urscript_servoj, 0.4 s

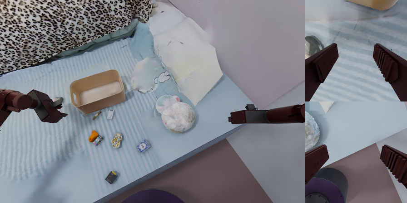R joints 150 -60 -96 -112 32 112 16, 544 -379 200, 34 -1 -94, 0 -100 1, 76. L joints 28 64 -67 -80 -34 80 34, 649 500 67, 27 -9 -96, -75 -65 -15, 51. Base. Head 0 60. Camera 295 -1 784, 50 0 -87, 0 -100 0
servoj([2.6116, -1.0489, -1.6675, -1.9563, 0.5665, 1.9481, 0.2852]) # right
rq_move(43) # right
servoj([0.4970, 1.1160, -1.1667, -1.3948, -0.5883, 1.4025, 0.5990]) # left
rq_move(114) # left
set_base([0.000, 0.000, 0.0000])
set_head([0.0001, 1.0512])

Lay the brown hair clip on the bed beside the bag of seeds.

servoj([0.8295, 1.2133, -1.3434, -1.6395, -0.5723, 1.1138, 0.4574]) # left
rq_move(162) # left
set_base([0.000, 0.000, 0.0017])
